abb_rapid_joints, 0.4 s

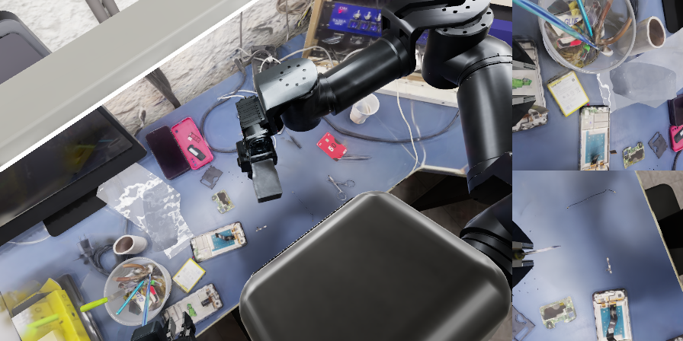R joints -76 -44 100 -120 6 8 76, 310 -79 160, -18 7 -98, 38 93 -1, 11. L joints 87 35 31 -164 47 46 16, 133 264 137, 50 -14 -85, -26 -97 0, 26. Camera 162 33 853, 22 -15 -96, -58 -82 0
T_ROB_R: MoveAbsJ [-76.4,-43.8,99.5,-120.0,6.0,8.1,76.0], vmax, fine, tool0;
T_ROB_R: g_MoveTo 11.4;
T_ROB_L: MoveAbsJ [87.4,35.0,31.4,-164.3,46.9,45.6,15.9], vmax, fine, tool0;
T_ROB_L: g_MoveTo 25.8;

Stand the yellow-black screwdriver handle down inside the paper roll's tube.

T_ROB_R: MoveAbsJ [-72.2,-37.2,90.7,-113.5,-7.3,18.2,75.1], vmax, fine, tool0;
T_ROB_R: g_MoveTo 0.0;
T_ROB_L: g_MoveTo 25.1;
